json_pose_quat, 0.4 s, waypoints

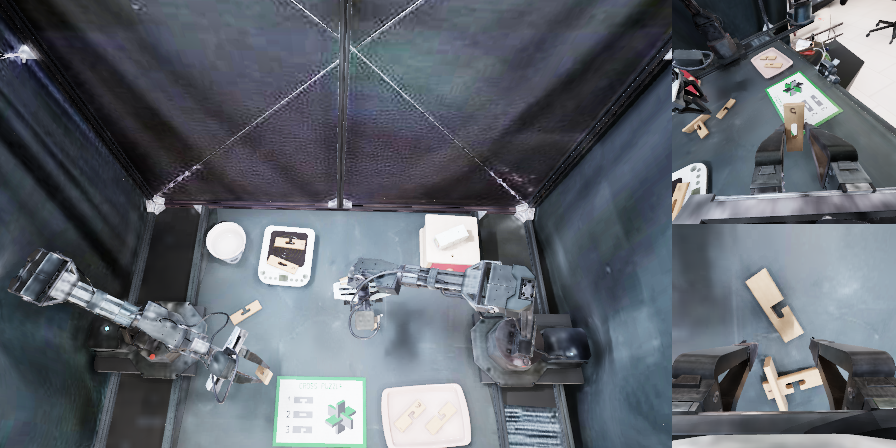R 113 -66 66, -8 -6 -99, -6 100 -6, 49. L -95 185 137, -30 -82 -48, -90 42 -15, 28. Camera -222 7 1257, 43 0 -90, 2 -100 1
{"right": {"position": [0.113, -0.066, 0.066], "rotation": [0.042, 0.028, -0.998, 0.031], "gripper": 0.049}, "left": {"position": [-0.095, 0.185, 0.137], "rotation": [0.388, 0.430, -0.746, 0.327], "gripper": 0.028}}

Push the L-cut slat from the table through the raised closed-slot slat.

{"right": {"position": [0.113, -0.061, 0.042], "rotation": [0.002, 0.286, -0.958, 0.002], "gripper": 0.050}, "left": {"gripper": 0.000}}
